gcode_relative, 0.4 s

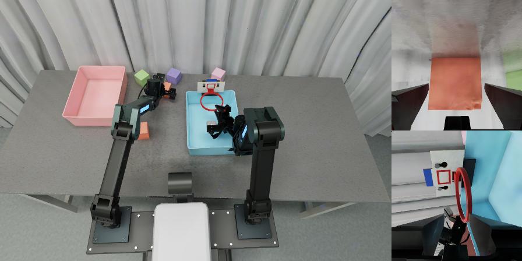R 457 -155 153, 87 45 -20, -21 -3 -98, 38. L 680 106 37, 80 -21 -56, 26 97 0, 86. Camera -120 -28 993, 49 -3 -87, -3 -100 1

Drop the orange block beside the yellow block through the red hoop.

T1 G91 G1 X-8.1 Y-4.3 Z3.8 A0.0 B0.0 C0.0 S38.4
T2 G91 G1 X0.0 Y0.0 Z0.0 A0.0 B0.0 C0.0 S81.8
